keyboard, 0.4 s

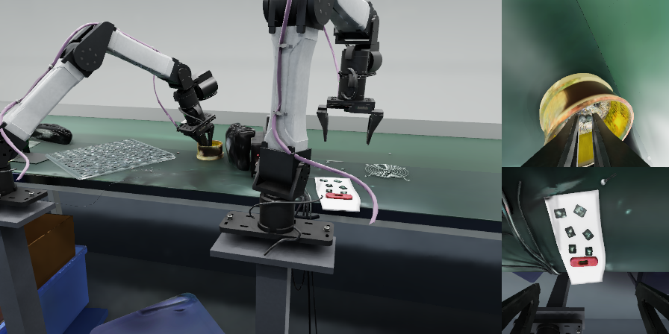R 222 201 816, -1 100 0, 97 1 -24, 89. L -139 299 1106, 29 92 25, 64 -38 66, 12. Camera 337, 0 32 95, 100 0 0

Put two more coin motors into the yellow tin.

L> x12
